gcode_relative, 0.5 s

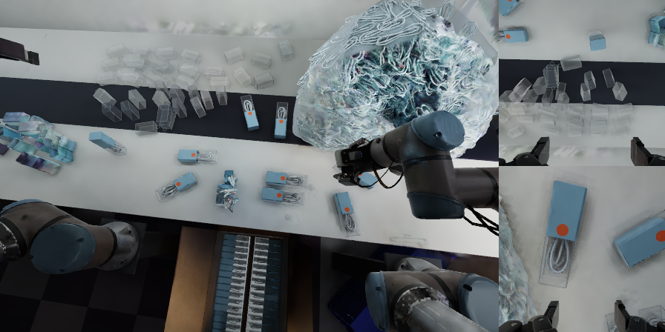R 317 -231 89, 5 27 -96, -96 29 3, 62. L 379 535 420, 48 0 -88, 0 100 0, 87. Camera 84 -8 754, 30 9 -95, 12 -99 -6

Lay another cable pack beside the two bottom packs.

T1 G91 G1 X-6.8 Y-45.2 Z-10.7 A-7.0 B1.8 C-5.3 S62.6
